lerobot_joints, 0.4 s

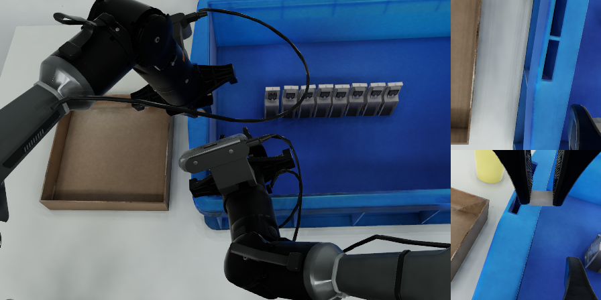R joints 76 106 -55 90 -58 -65, 277 27 155, 92 13 -37, 22 -95 22, 29. L joints -31 98 -85 -6 66 -41, 323 81 176, 18 -19 -96, 16 -96 22, 15. Camera -19 -1 715, 45 7 -89, 3 -100 -6
{"right_j1.pos": 76.1, "right_j2.pos": 106.4, "right_j3.pos": -55.4, "right_j4.pos": 90.2, "right_j5.pos": -57.8, "right_j6.pos": -64.6, "right_grip.pos": 29, "left_j1.pos": -31.2, "left_j2.pos": 98.4, "left_j3.pos": -85.4, "left_j4.pos": -5.6, "left_j5.pos": 65.6, "left_j6.pos": -40.8, "left_grip.pos": 15}

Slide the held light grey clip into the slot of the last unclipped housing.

{"right_j1.pos": 75.4, "right_j2.pos": 106.9, "right_j3.pos": -57.8, "right_j4.pos": 88.7, "right_j5.pos": -58.3, "right_j6.pos": -67.8, "right_grip.pos": 29, "left_j1.pos": -35.2, "left_j2.pos": 99.8, "left_j3.pos": -89.5, "left_j4.pos": -3.8, "left_j5.pos": 65.7, "left_j6.pos": -48.6, "left_grip.pos": 12}
